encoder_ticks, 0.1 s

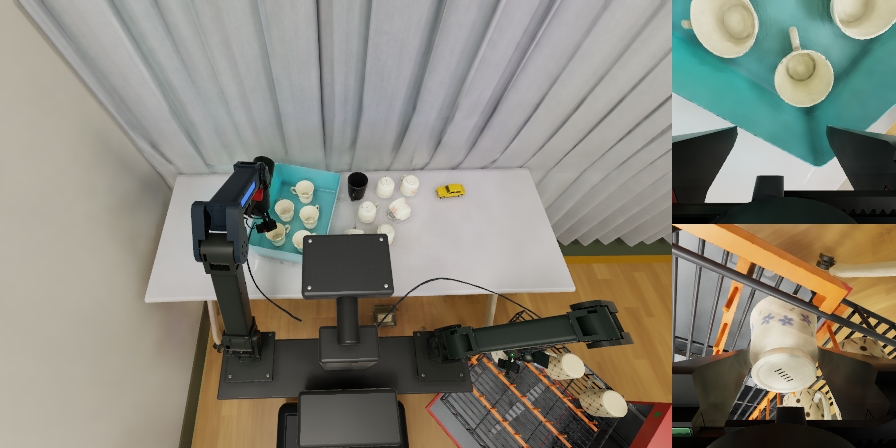R joints -85 152 45 32 9 29, 10 -556 -123, -11 -30 -95, 91 -42 2, 59. L joints -4 120 88 -60 -8 -114, 384 253 138, -2 15 -99, -93 -37 -4, 81. Camera -84 23 993, 47 0 -88, 0 -100 0
1085,3776,2558,2417,2153,2376,59,2005,3414,3047,1362,1955,749,81

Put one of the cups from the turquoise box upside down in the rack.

1085,3779,2552,2427,2171,2376,18,2005,3415,3046,1345,1948,744,80
